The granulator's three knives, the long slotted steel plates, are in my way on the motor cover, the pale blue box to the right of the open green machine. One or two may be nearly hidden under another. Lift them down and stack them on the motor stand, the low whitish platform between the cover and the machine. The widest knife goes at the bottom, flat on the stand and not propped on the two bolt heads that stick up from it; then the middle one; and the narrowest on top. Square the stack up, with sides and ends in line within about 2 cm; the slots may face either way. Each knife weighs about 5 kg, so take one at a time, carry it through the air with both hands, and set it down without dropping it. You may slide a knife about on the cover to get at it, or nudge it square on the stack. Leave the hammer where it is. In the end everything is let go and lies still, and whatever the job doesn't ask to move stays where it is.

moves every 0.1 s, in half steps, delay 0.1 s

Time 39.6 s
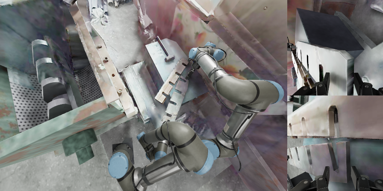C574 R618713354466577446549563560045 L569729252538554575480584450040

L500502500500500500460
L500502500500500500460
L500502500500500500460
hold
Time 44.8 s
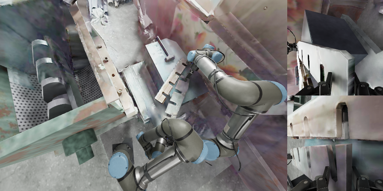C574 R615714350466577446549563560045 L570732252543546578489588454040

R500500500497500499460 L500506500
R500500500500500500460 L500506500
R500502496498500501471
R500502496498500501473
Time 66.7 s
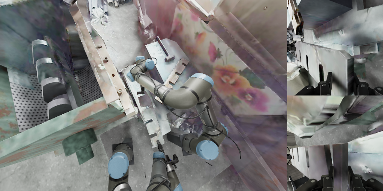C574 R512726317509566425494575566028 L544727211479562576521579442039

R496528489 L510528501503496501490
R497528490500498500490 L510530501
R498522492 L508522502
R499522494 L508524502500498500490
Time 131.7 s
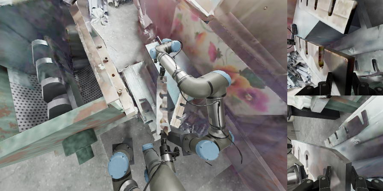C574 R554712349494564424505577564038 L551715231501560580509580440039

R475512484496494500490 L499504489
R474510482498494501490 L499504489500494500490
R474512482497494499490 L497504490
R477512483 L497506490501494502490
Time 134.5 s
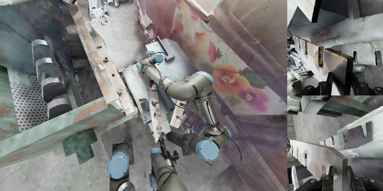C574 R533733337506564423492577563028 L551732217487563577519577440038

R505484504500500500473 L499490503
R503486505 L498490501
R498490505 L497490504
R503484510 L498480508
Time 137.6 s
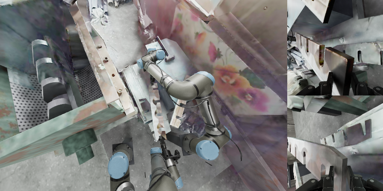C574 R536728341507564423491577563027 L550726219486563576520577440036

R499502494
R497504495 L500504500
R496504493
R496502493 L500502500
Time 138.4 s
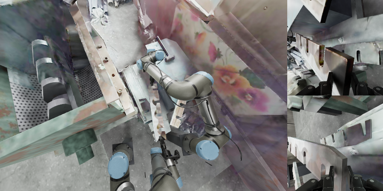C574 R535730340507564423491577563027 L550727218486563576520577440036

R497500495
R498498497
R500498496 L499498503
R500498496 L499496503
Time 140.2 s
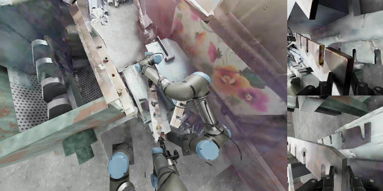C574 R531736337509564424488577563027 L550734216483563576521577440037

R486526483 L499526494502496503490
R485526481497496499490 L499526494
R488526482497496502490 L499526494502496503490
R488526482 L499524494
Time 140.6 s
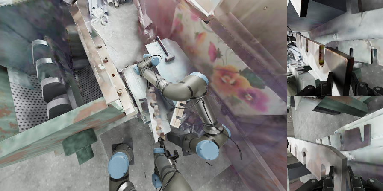C574 R529741335510564424486577563026 L550739214480563575522578441036

R491518484 L501516497
R492516486497498499490 L498514497501498502490
R492514486 L499512498
R489518485497496499490 L500516496499498503490
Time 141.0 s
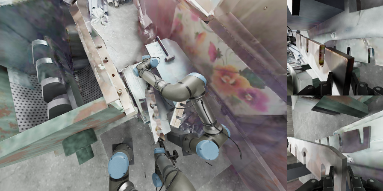C574 R527745333511564424484577562026 L551743213479563575523578441037

R494510490 L497510499
R496510489 L500508500
R495508491 L498508501501498502490
R494512490 L499512498
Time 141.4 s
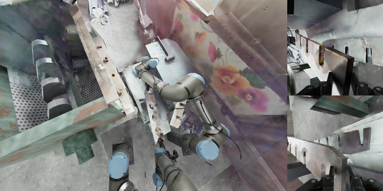C574 R526747333511564424483577562026 L551745212478563574522577441037

R493512488497498499490 L499510498
R494508490 L497508499
R497508490 L498506501502498503490
R497506490 L499506503
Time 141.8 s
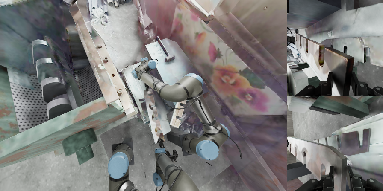C574 R525749332512564424483577562026 L551747212477563574523577441037

R497508490 L498506501
R497508490497498499490 L498506501
R497506490 L500504500
R497504490 L498504501
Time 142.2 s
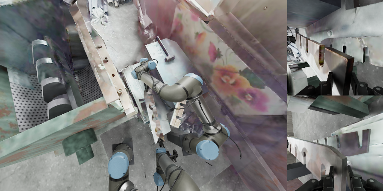C574 R524750331512564424482577562026 L551748211476563574523578441037

R500502491
R500502491 L498502501
R498504492 L499502503
R498504492 L499504503501498502490
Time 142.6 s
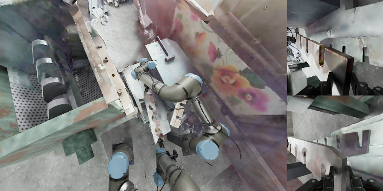C574 R524751331512564424482577561026 L551749211476563574523578441037

R498504492 L498504501
R498504492497498499490 L498504501
R498504492 L497504502
R498504492 L497502502
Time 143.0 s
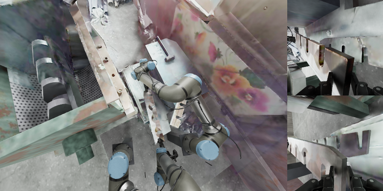C574 R524752331513564424481577561026 L551750211475563574523578441037

R500502491 L499502503
R498502492 L498502501
R498504492 L498504501
R498504492
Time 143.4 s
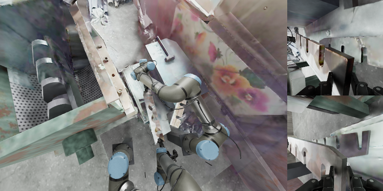C574 R523753330513564424481577561026 L551750211476563574523578441037

R499502494
R499500494 L497498504
R499498494 L497498504
R499498494 L497498504
R499498494 L497498504
R499498494 L497498504
R499498494 L497498504
R499498494 L497498504
R499500494498498501490 L499502503501498502490
R496504493 L498506501
R495508491 L500510500
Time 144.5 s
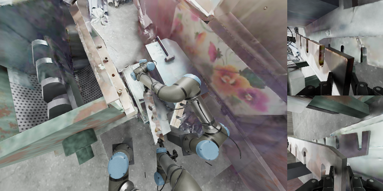C574 R523753330513564424481577561026 L552751210475563573524577441037

R492512491 L499514498501498502490
R491516489498496501490 L503516496501496502490
R489520485 L503520496
R489524485498494501490 L503522496500496504490
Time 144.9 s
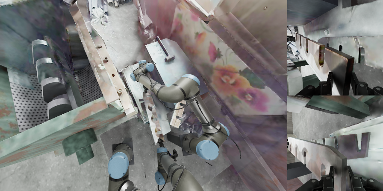C574 R522756329514564424480577561026 L552754210474563573525578442037

R490526487 L503526496
R489528485497494499490 L507526496499494503490
R489526485 L507526496
R488528484498494501490 L511526499501494502490
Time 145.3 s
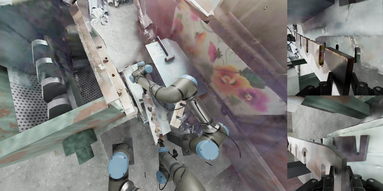C574 R520761327516563424477577560026 L554759208471563572526577442037

R489528485498494501490 L509526500502494503490
R489530485498494501490 L512526500500494504490
R492528486497494499490 L511526499499494503490
R495528487499494498490 L512528500
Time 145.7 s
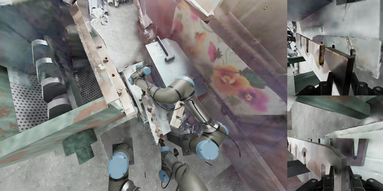C574 R518766325518563425475577559026 L556763208468563571527577443037

R493528488497494499490 L510528501501494502490
R496528489498494501490 L510526501502494503490
R494526490 L508524502500494504490
R498518492 L504518503
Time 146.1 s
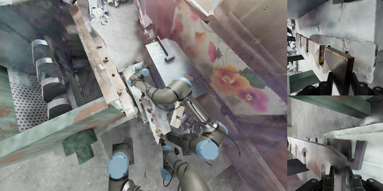C574 R517771324520563425473577558026 L559768208466563570529578444036

R499518494499498498490 L504516503
R499516494 L502516503501498502490
R498518492499496498490 L505518504
R499512494 L500512504
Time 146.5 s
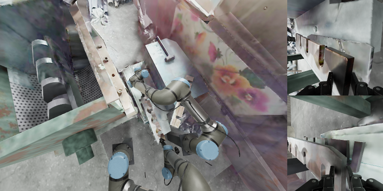C574 R517774323521563426472577557026 L560772208465563569529577444036

R499510494 L499510503
R501512493 L499510503
R499514494 L500514504501498502490
R499512494497498499490 L500512504
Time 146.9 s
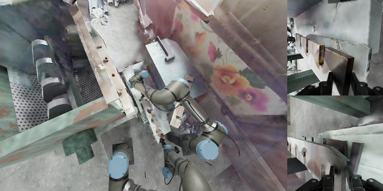C574 R516777323522564426471577557026 L561774208464563569529577444036

R500508496 L500508504
R502508495 L497508502
R503508494 L497508502
R502508495 L497508502
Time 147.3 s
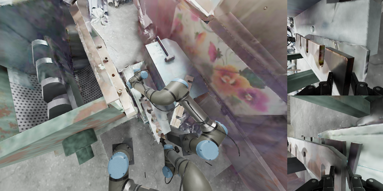C574 R516779322522563426471577557025 L561776208464563568530577444036

R502508495 L497506504
R502508495 L499506503
R502506495 L497506504
R502504495 L497504504
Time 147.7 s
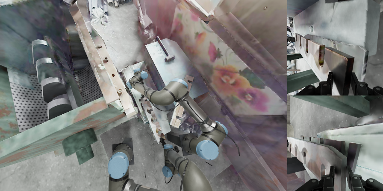C574 R516780322522563426471577557025 L562777208464563568530577444036

R502504495 L495502503
R502504495 L497502502
R502506495 L497504502
R502506495 L495504503
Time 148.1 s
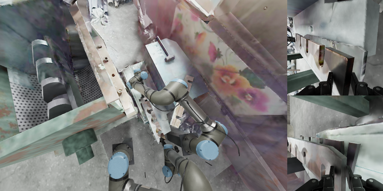C574 R516781322522563426471577557025 L562778208464564568530577444036

R500506496 L495504503
R500504496 L495504503
R502504495 L495504503
R502502495 L497502502
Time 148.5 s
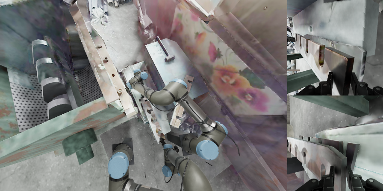C574 R516782322522563426471577557025 L562779208464563568530577444036

R502504495 L497504502
R502506495 L497504502
R502504495 L495504503
R502502495 L495500503
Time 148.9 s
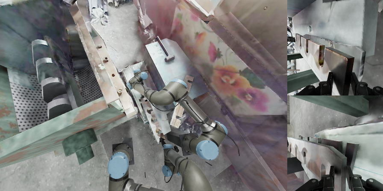C574 R516783322522563426471577557025 L562780208464563568530577444036

R502500495 L495500503
R503500496 L495498503
R503500496 L495498503
R502500495 L495498503
R502500495 L497498504
R502500495 L497498504
R502500495 L497498504
R503498496 L495498503
R502498495 L495498503
R503502496 L495504503
R503506496 L495508503
R503510496 L495514503
R503512496501500497490 L495516503504500503490
R504512495 L495518503
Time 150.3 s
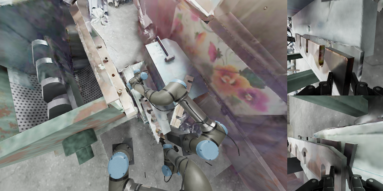C574 R516784322522563426471577557025 L562782208464563568530577444036

R504512495 L495518503
R502510495 L495512503
R503510494 L497512502
R503508494 L497510502503500501490
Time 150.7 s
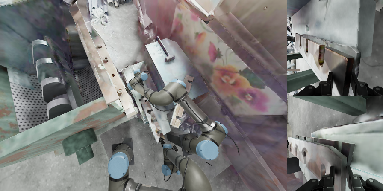C574 R516786322523564427471576558025 L561785207464563569530578445036

R503508494501500497490 L497510502
R502508495 L496508505
R502506495 L496508505
R500500500500500500490 L500500500500500500490
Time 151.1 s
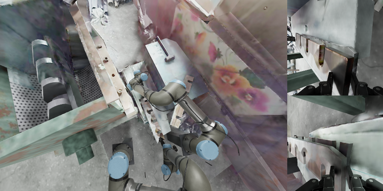C574 R516788323523565427471576559025 L561787207464562569531578446036

R500500500 L500500500
R494498510 L501498493
R492488511 L501490493
R495478507498500501477 L501478493
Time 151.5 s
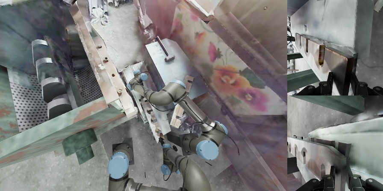C574 R516788323523565428471576559021 L562787207464563569531578445035

R498466505498500501483 L500468500501500502465
R497468506497500499487 L501478502501500502465
R499490503500500500492 L501478502501500502466
L500476500
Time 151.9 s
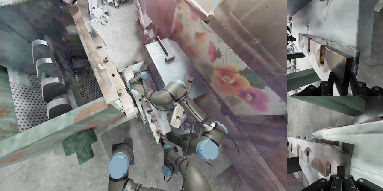C574 R515784324522565427471576558001 L562784206464563569531578445033

R504504500 L501468502
R503502501 L501468502
L501468502
L499468503
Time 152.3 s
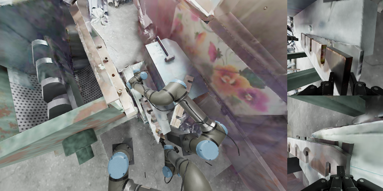C574 R515784324522565427471576558001 L562779206464563569531578445031

L499468503
L501478502
L501488502
L500496500
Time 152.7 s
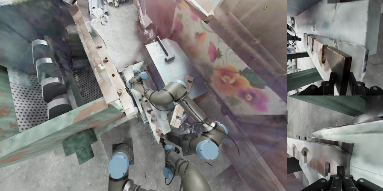C574 R515784324523565427471576558001 L562775206464563569531578445030

hold
L500500500
L500504500
L501512502
L499520503
L497526502
L497526502
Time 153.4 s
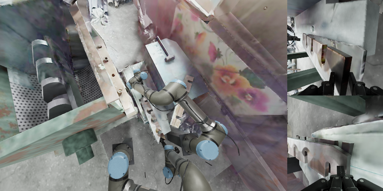C574 R515784324523565427471576558001 L562777206464563569531578445030

L497520502
L499518503
L497518504
L499522503
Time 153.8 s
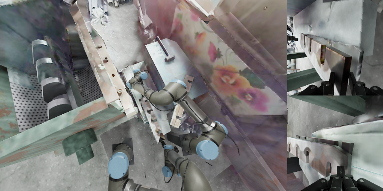C574 R515784324523565427471576558001 L562781206464563569531578445030

L497514502
L498512501
L497512502
L497516502
